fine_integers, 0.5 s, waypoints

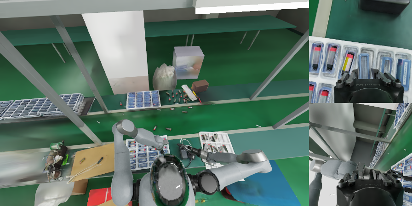R 319 -178 243, 44 89 11, 24 0 -97, 37. L 336 -48 32, 3 -19 -98, -99 -16 1, 34. Camera -65 42 1298, 64 -4 -77, -9 -100 -3
31945,-17761,24285,-14781,1825,-5530,3684,33631,-4838,3204,22909,-19414,2183,3404

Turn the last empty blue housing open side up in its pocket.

31949,-17761,24275,-14781,1842,-5538,3786,33644,-4930,2947,22911,-19432,2213,2000
